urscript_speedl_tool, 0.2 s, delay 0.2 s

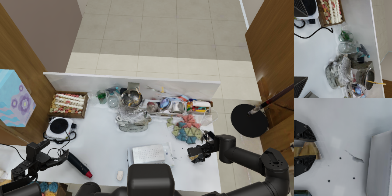R 306 1301 303, -27 96 -6, -22 0 98, 32. L -418 1001 295, 34 58 74, 91 0 -42, 108. Camera 1316, 1 87 49, 100 -1 0

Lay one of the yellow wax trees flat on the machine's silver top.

speedl(in_tool([0.023, -0.005, -0.061, 0.01, 0.00, 0.00]), a=5) # right
rq_move(212) # right
speedl(in_tool([0.000, 0.000, 0.000, 0.00, 0.00, 0.00]), a=5) # left
rq_move(0) # left
